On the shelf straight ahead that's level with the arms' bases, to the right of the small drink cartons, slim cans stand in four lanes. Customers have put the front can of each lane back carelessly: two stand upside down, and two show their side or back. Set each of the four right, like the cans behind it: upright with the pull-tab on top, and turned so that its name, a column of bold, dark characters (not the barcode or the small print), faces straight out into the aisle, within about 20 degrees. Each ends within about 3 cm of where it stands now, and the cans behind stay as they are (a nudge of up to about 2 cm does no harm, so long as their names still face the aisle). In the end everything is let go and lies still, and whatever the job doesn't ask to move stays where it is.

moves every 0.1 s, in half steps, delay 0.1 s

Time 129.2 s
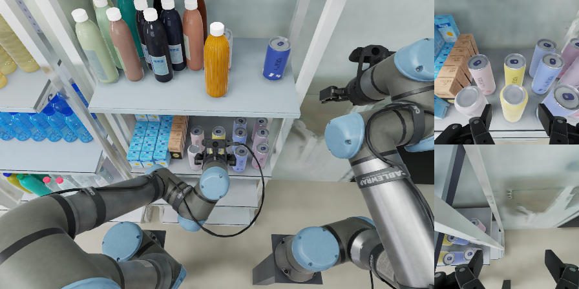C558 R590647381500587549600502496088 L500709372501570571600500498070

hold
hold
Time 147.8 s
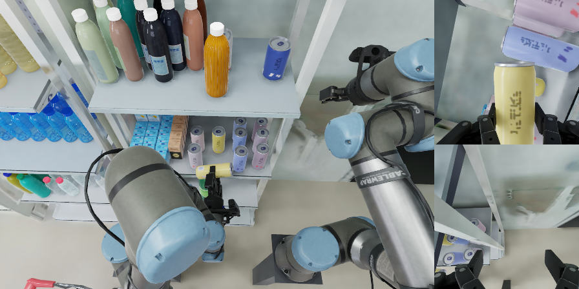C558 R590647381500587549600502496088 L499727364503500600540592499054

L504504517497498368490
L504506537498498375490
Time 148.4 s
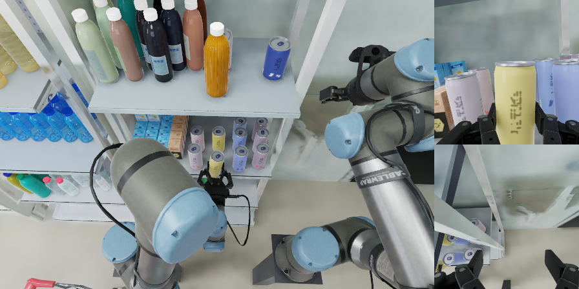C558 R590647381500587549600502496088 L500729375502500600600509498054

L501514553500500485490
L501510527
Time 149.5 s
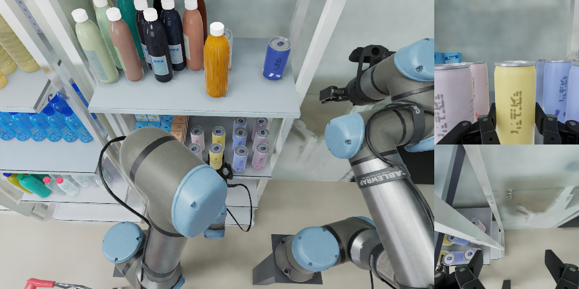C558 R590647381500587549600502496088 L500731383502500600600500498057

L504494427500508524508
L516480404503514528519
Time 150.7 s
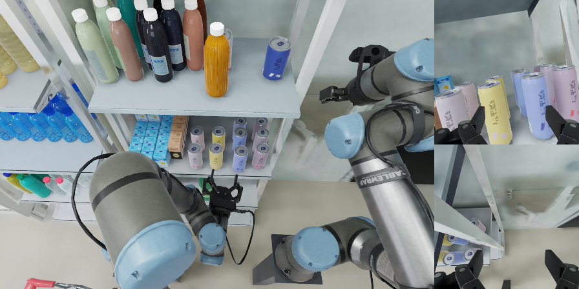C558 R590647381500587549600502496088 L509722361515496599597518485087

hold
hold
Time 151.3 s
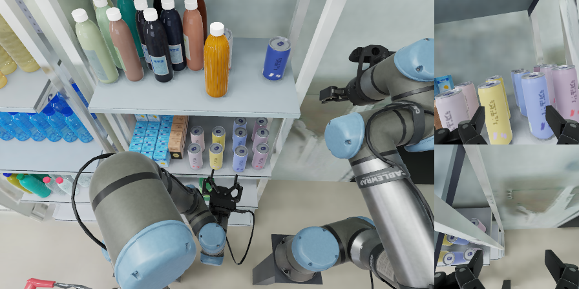C558 R590647381500587549600502496088 L509722361515496599597518485087

hold
hold
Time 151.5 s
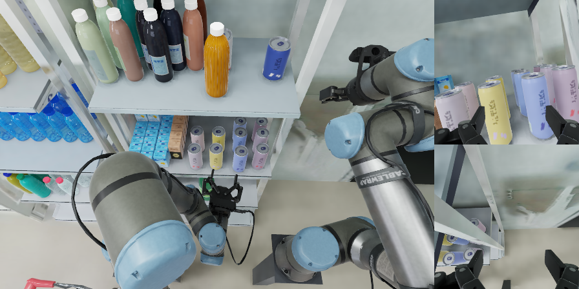C558 R590647381500587549600502496088 L509722361515496599597518485087

done
